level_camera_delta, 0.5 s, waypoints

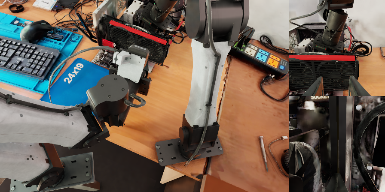R 53 501 581, -27 94 21, 86 34 -38, 0. L 18 375 327, 33 1 94, 94 1 -33, 29. Camera 564, 6 87 49, 100 -7 0

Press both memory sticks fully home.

R508458499501501499532 L500500500500500500501
